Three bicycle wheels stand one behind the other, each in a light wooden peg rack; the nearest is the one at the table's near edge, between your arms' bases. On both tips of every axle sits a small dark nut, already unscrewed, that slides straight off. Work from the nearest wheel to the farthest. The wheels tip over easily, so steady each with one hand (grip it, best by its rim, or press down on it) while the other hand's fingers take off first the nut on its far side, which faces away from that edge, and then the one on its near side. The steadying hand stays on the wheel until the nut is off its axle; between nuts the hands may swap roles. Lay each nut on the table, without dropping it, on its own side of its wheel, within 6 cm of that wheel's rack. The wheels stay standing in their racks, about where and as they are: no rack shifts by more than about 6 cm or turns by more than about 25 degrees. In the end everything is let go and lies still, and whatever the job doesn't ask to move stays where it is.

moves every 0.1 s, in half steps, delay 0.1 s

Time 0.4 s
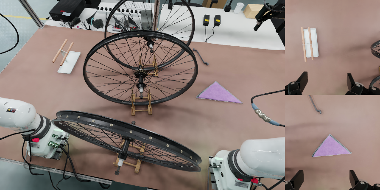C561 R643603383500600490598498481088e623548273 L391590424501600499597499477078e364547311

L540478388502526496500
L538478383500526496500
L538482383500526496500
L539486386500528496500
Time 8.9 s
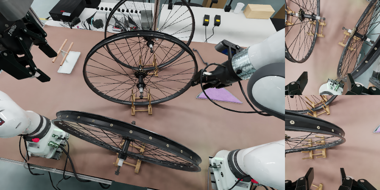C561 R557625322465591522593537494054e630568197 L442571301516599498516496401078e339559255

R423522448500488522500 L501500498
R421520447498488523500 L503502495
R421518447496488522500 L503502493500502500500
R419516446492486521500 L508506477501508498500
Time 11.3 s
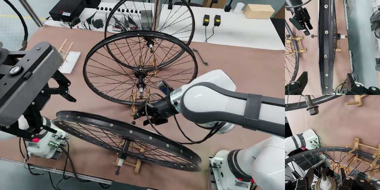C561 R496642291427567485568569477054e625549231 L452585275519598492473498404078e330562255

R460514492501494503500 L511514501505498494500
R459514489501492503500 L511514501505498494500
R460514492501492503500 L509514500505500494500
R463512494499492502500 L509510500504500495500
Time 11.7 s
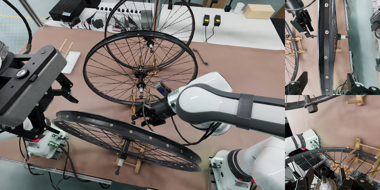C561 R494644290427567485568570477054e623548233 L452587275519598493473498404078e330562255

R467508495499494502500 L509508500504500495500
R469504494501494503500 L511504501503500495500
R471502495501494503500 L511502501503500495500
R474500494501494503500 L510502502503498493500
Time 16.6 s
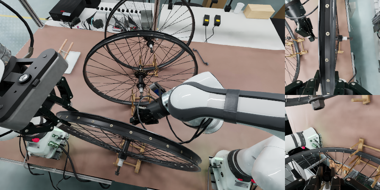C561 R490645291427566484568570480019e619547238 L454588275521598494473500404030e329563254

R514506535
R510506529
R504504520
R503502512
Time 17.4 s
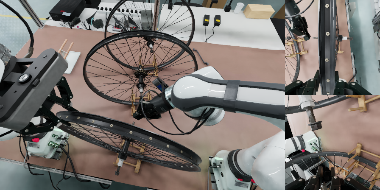C561 R493646297427567484569570481019e619547239 L454588275521598494473500404030e329563254

R525474494506490501490
R535478486514480502490
R544482481523472502490
R551494476531464504490
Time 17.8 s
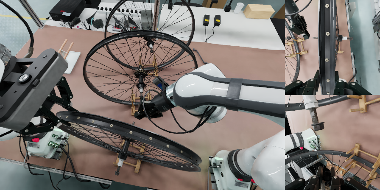C561 R496645296429568481570571491019e620547238 L454588275521598494473500404030e329563254

R554502475534462503490
R553508472536458504490
R551512471536458504490
R549514472536456504490
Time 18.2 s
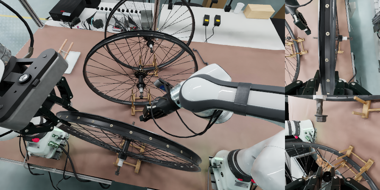C561 R502648293433571479568571518019e623548235 L454588275521598494473500404030e329563254

R546516473536456504490
R546518473533456505490
R544520472533456505490
R542524471532454506490
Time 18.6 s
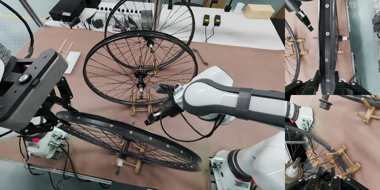C561 R508653291437574476560566545019e624548234 L454588275521598494473500404030e329563254

R541526473531454508490
R539530474531452508490
R538532476531452510490
R533538478529452509490
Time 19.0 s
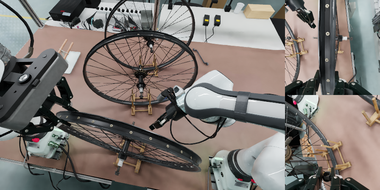C561 R513659288440576474544558568019e625548234 L454588275521598494473500404030e329563254

R527542480526452510490
R521550483526452510490
R516556485524450509490
R509564491522450510490
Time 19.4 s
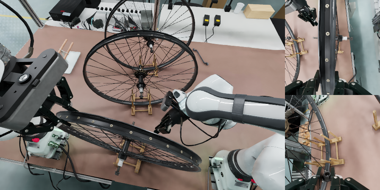C561 R518666285443577471522548585019e624547237 L454588275521598494473500404030e329563254

R503568495522450510490
R495572497522452510490
R486572502522452510490
R475570506523452511490
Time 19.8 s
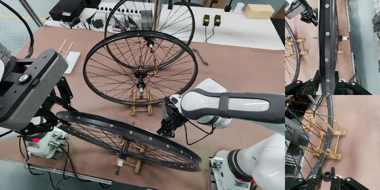C561 R521676283448578466495537593019e618546244 L454588275521598494473500404030e329563254

R468570507523454511490
R465574508525454512490
R463576507525454512490
R460578505525454512490
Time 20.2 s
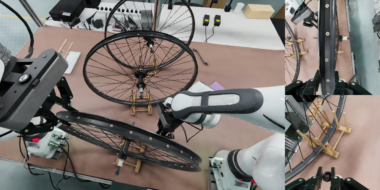C561 R520686284453580464469524592019e609547255 L454588275521598494473500404030e329563254

R456580504523454511490
R453582500524456509490
R455580496523458508490
R461562495517470506490
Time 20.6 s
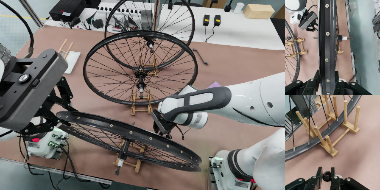C561 R517697284458583463446510584019e599549264 L454588275521598494473500404030e329563254

R465554494515474505490
R469544496514478504490
R473538496514480504490
R476528495510486502490
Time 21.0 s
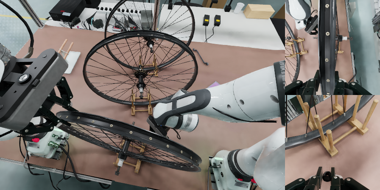C561 R514705283462585463435503576019e592552270 L454588275521598494473500404030e329563254

R478524496505492503490
R480522495
R479522497502498501490
R480524495
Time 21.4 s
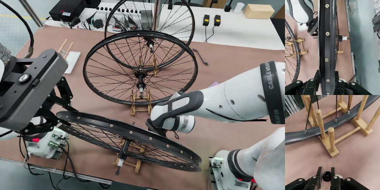C561 R514708283463585464432502573019e589554273 L454588275521598494473500404030e329563254

R478524494502500501490
R478522494
R480516495
R480510495
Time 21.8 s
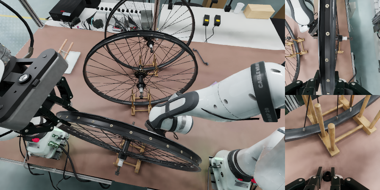C561 R513711282464586463430502572019e587556274 L454588275521598494473500404030e329563254

R481506498
R481502498
R482502496
R482502496
R482502496
R482502496
R482502496
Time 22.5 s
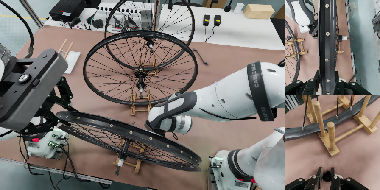C561 R513711282464586463430501572019e586556275 L454588275521598494473500404030e329563254

R486502498
R490502498
R496502500
hold
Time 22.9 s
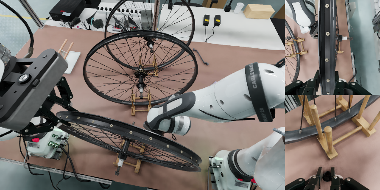C561 R511711282463586464431501573019e586556275 L454588275521598494473500404030e329563254

hold
hold
hold
R499500502502500501525
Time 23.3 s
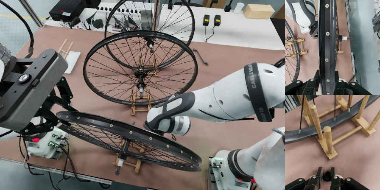C561 R511711282463586464431501573019e586557275 L454588275521598494473500404030e329563254

R499500502502500501525
R500500500500500500525
R500500500500500500516
hold
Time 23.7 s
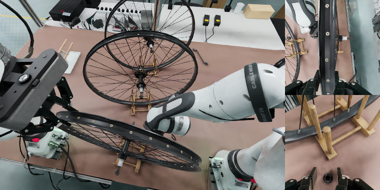C561 R511711282463586465431500573044e586557275 L454588275521598494473500404030e329563254

hold
hold
hold
hold
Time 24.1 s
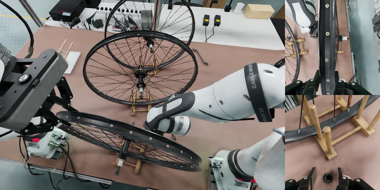C561 R511711282463586465431500573044e586557275 L454588275521598494473500404030e329563254

hold
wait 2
R508482506
R514464513
R526426524503496499500
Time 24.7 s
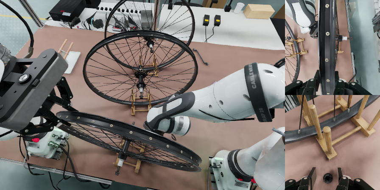C561 R511711282463586465432500573044e587556274 L454588275521598494473500404030e329563254

R540388532507494499500
R553348532510494498510
R554370517507496499510
R566358511510498498509
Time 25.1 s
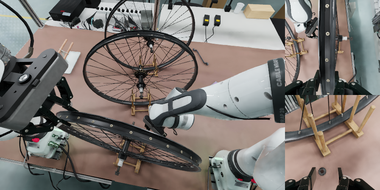C561 R511698289462587467430496571054e595552268 L454588275521598494473500404030e329563254

R573354506512496494500
R578340508514496493500
R567374503511500496500
R568370501512500497500
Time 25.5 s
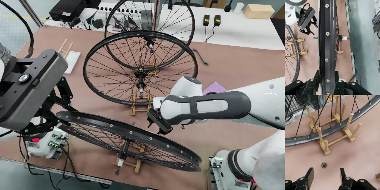C561 R515678292462588472428491569054e610547253 L454588275521598494473500404030e329563254

R573368499515500496500
R573350499518500495500
R574334498521500499500
R567376494516502499500
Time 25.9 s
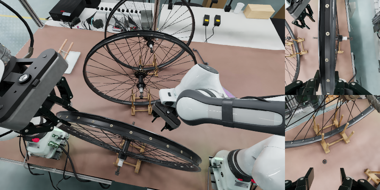C561 R520659293462589477427486567054e624548237 L454588275521598494473500404030e329563254

R568374488518502500500
R569374486519502498500
R571360481521500499500
R571342476521500501500
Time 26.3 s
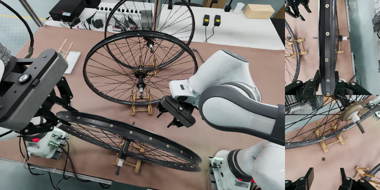C561 R524641292459590485427478564054e637554222 L454588275521598494473500404030e329563254

R570334465523498507500
R570336456523498508500
R570344440523496511500
R569352429523496513500e590604423
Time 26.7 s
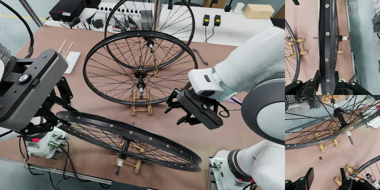C561 R529616287454588492426466558054e647564210 L454588275521598494473500404030e329563254

R565364414522494515500e591606435
R563374404522492515500
R556394400520492514500
R550412404517492515500
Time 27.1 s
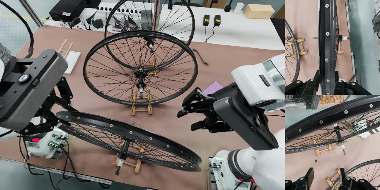C561 R533595273445584498426453548054e657575202 L454588275521598494473500404030e329563254

R541434409514492513500
R533450412513494510500
R527460411511494510500
R513472407511494510500
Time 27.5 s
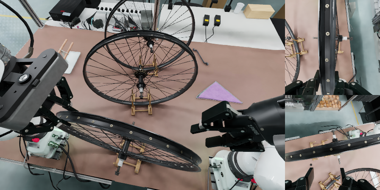C561 R534585260439579501427443538054e665584200 L454588275521598494473500404030e329563254

R503482404510494511500
R498490406510494511500
R484506417511498510500
R473518427510502507500
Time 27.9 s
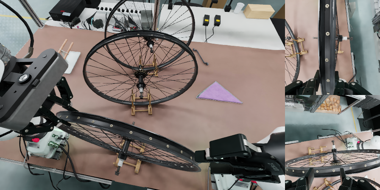C561 R531583246436577502427438529054e668589199 L454588275521598494473500404030e329563254

R464528436511504505500e512526494
R455542454511506501500e502514492
R452552466509508500500
R447558477506508496500
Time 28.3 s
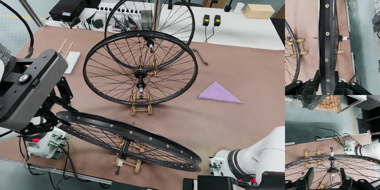C561 R523588236435576508427436523054e667591197 L454588275521598494473500404030e329563254

R442564488503508495500
R437564497502510492500
R436564505502510492500
R433564510502512492500
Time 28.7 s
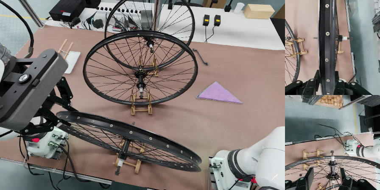C561 R514598232438578512425437521054e663589195 L454588275521598494473500404030e329563254

R433564510502512492500
R434560509502512490500
R436560509502512490500
R435558511502512492500
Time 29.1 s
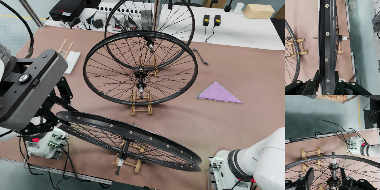C561 R504610233443580518423440521054e655585192 L454588275521598494473500404030e329563254

R434558513502512492500
R437560517501510494500e430458498
R436562518501510494500e428460501
R439562517501510494500
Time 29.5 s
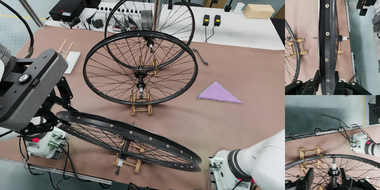C561 R494621235447582523421443521054e644581190 L454588275521598494473500404030e329563254

R440564518501508494500
R441564521502508496500
R445560523502508496500
R460540519499508497500
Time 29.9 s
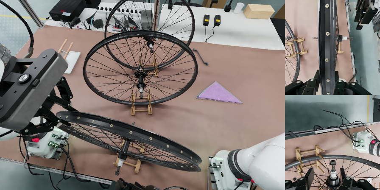C561 R486633237450583526419445521054e634577190 L454588275521598494473500404030e329563254

R467532518498506499500
R471526515497506501500
R473524514
R478524514e472480513
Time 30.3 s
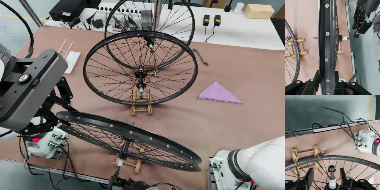C561 R481639239452583527419446521054e627576190 L454588275521598494473500404030e329563254

R481518513e474482512
R485514513
R486510511
R489504510
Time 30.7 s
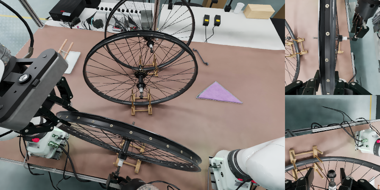C561 R479643240452583527419446522054e624574190 L454588275521598494473500404030e329563254

R489502510
R489504510
R489504510
R491502509
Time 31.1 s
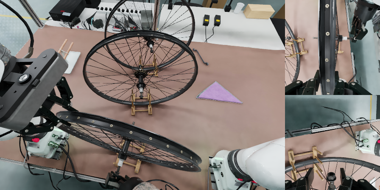C561 R478645241452583527419446522054e622574191 L454588275521598494473500404030e329563254

R494496508
R497492507
R497490505
R497490505
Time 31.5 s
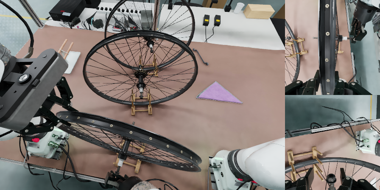C561 R477646241452583527419446523054e621573191 L454588275521598494473500404030e329563254

R499492506
R499492506
R499492506
R500492504
R500492504
R500494504
R502494505
R502494505
R502494505
R502494505
R502494505
R501494503
R502496501
hold
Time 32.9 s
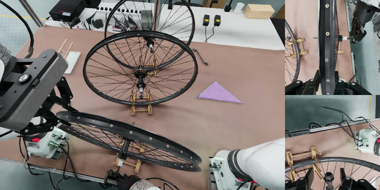C561 R477645242451583527420445523054e620573191 L454588275521598494473500404030e329563254

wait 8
R501496503
R500492504
R502494505
R502496505
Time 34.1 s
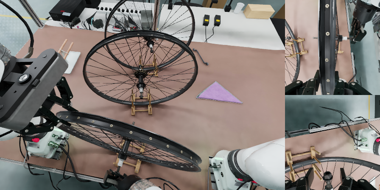C561 R476644242451583527420445524054e620573191 L454588275521598494473500404030e329563254

R504500502
hold
hold
hold
R502502501502498496460
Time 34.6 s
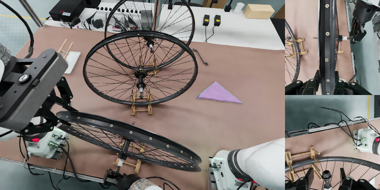C561 R476644243451583527420445524054e620573192 L454588275521598494473500404030e329563254

R502502501502498496460
R501500503503498499460
R501500503503498499465
R500500504503498499481
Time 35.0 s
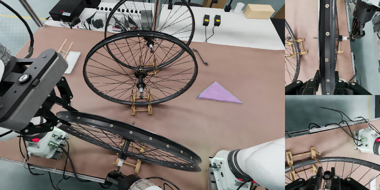C561 R477644242451583527420445524018e621573192 L454588275521598494473500404030e329563254

R500500504503498499481
R500500504503498499481
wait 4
R496500489
R493500472
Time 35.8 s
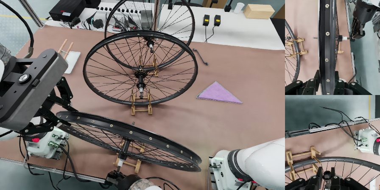C561 R477644242451583527420445523018e621573192 L454588275521598494473500404030e329563254

R490500464
R489502462
R492502470
R495502478
